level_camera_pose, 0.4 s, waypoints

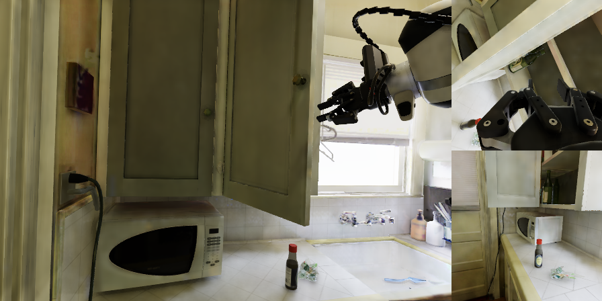R 277 -125 644, -66 26 71, 24 -82 52, 46. Camera 529, 0 0 100, 100 -5 0
R569469411434526571524418552046

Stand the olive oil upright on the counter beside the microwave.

R551484451411517543532457584046
